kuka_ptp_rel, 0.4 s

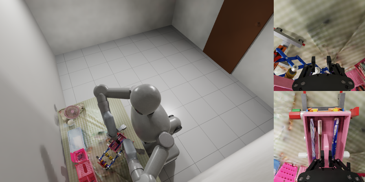R joints 100 20 -120 -108 -12 -31 59, 288 -49 229, -7 -2 -100, -46 89 1, 8. L joints -97 31 125 -125 25 -21 -60, 235 101 203, 0 0 -100, 47 88 0, 27. Camera 327 463 1615, -26 -56 -79, -90 43 0

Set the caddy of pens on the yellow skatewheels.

R: PTP_REL {A1 -1.47, A2 -0.52, A3 -0.59, A4 0.80, A5 -1.64, A6 0.48, A7 -0.79}
R: GRIP(0.0)
L: GRIP(27.7)
